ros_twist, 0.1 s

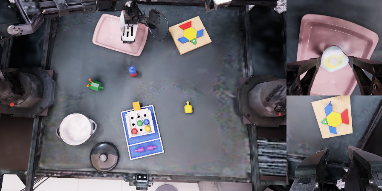R 281 -183 202, 0 0 -100, 96 27 0, 33. L 257 79 27, -1 1 -100, -100 -1 1, 53. Camera -104 4 708, 15 1 -99, 4 -100 0

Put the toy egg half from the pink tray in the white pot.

right_twist: {linear: {x: 0.000, y: 0.000, z: 0.000}, angular: {x: 0.00, y: 0.00, z: 0.00}}
right_gripper: {position: 0.033}
left_twist: {linear: {x: -0.065, y: 0.027, z: 0.166}, angular: {x: 0.01, y: 0.01, z: -0.09}}
left_gripper: {position: 0.043}
